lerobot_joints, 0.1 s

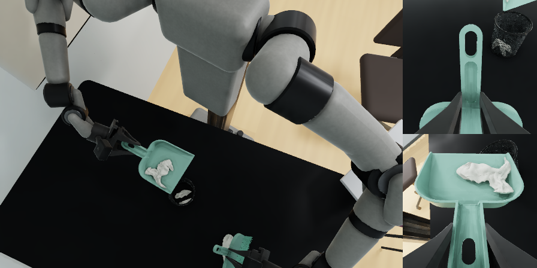R joints -9 78 -37 -129 37 20 -58, 309 -98 184, -26 80 -54, 88 -4 -47, 30. L joints -16 73 -43 -75 40 -40 -66, 401 312 151, 15 -85 -51, -99 -17 0, 18. Torso joints 709. Base. Camera 362 186 868, -28 -19 -94, -55 84 0
{"right_j1.pos": -9.0, "right_j2.pos": 78.0, "right_j3.pos": -37.0, "right_j4.pos": -128.7, "right_j5.pos": 36.5, "right_j6.pos": 19.6, "right_j7.pos": -58.0, "right_grip.pos": 34, "left_j1.pos": -15.7, "left_j2.pos": 72.7, "left_j3.pos": -42.8, "left_j4.pos": -75.2, "left_j5.pos": 39.8, "left_j6.pos": -40.2, "left_j7.pos": -65.8, "left_grip.pos": 20, "t1.pos": 709.0, "forward.pos": 0.0, "left.pos": 0.0, "turn_left.pos": 0.0}

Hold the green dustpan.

{"right_j1.pos": -12.9, "right_j2.pos": 78.1, "right_j3.pos": -38.5, "right_j4.pos": -134.0, "right_j5.pos": 36.5, "right_j6.pos": 29.0, "right_j7.pos": -54.0, "right_grip.pos": 0, "left_j1.pos": -15.7, "left_j2.pos": 72.7, "left_j3.pos": -42.8, "left_j4.pos": -75.2, "left_j5.pos": 39.8, "left_j6.pos": -40.2, "left_j7.pos": -65.8, "left_grip.pos": 0, "t1.pos": 709.0, "forward.pos": 0.0, "left.pos": 0.0, "turn_left.pos": 0.0}
